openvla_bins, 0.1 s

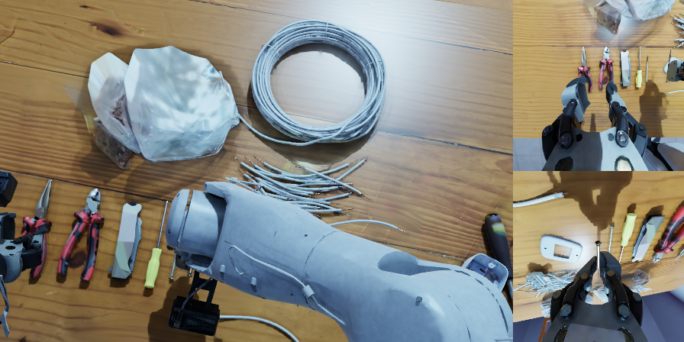R -99 133 981, -18 28 94, -97 -23 -12, 5. L -328 89 880, 9 -27 96, 99 15 -5, 31. Camera 1029, 0 -34 -94

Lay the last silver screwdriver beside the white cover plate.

127 130 134 127 128 128 0 128 128 128 128 128 128 67
